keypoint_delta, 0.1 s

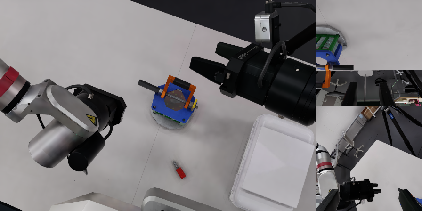R 90 619 180, -82 33 46, 55 69 48, 87. L -122 869 157, 18 89 43, -93 2 36, 30. Camera 1067, 0 99 16, 100 0 0

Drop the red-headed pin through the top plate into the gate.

R499527496498512498511514498 L500500500495500502504500498
